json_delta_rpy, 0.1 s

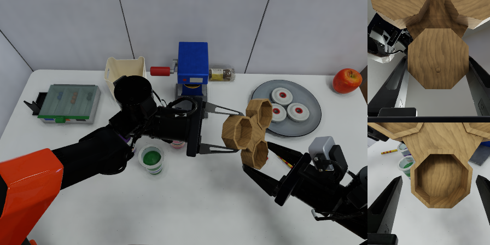R 236 -144 220, 63 75 -21, 70 -66 -27, 82. L 255 -87 285, -11 -99 1, 85 -9 51, 59. Camera 56 0 656, 50 2 -86, 3 -100 0

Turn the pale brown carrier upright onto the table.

{"right": {"position": {"x": 0.1, "y": 0.4, "z": -0.4}}, "left": {"grip": 0.19}}
